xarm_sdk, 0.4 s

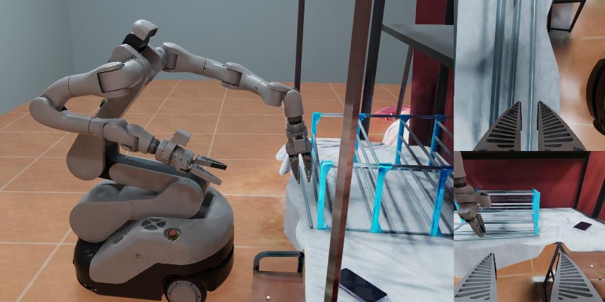R 334 -248 159, 93 2 -37, 1 -100 -2, 118. L 624 10 47, 18 -2 -98, -98 -12 -18, 31. Base. Camera 584 -1797 819, -14 93 -34, 99 15 0
right.set_servo_cartesian([333.8, -248.4, 159.2, -176.7, -68.2, -2.2])
right.set_gripper_position(839)
left.set_servo_cartesian([624.2, 10.4, 47.4, -169.8, -2.3, -83.2])
left.set_gripper_position(221)
base.move(0.0, 0.0, 0.0)

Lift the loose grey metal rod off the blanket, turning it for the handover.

right.set_servo_cartesian([333.8, -248.4, 159.4, -176.8, -68.2, -2.2])
left.set_servo_cartesian([625.5, 3.5, 47.8, -170.7, 0.0, -85.1])
left.set_gripper_position(230)
